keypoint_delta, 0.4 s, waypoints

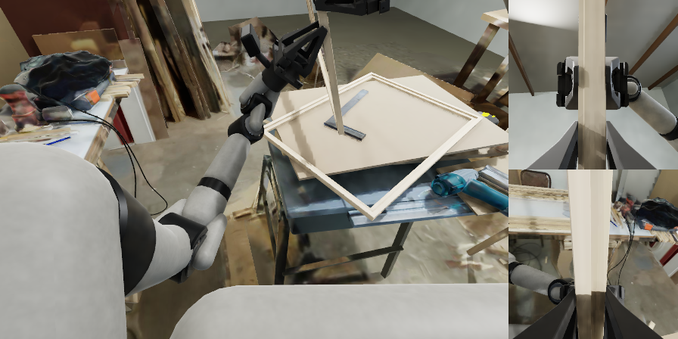R 109 109 486, -94 35 5, 0 -14 99, 22. L 116 157 493, 61 -78 -11, 0 14 -99, 22. Base. Camera 498, -1 73 69, 100 1 0

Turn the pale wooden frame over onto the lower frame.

R500501500500495522500501479 L499499500502499522502505479 B516489502
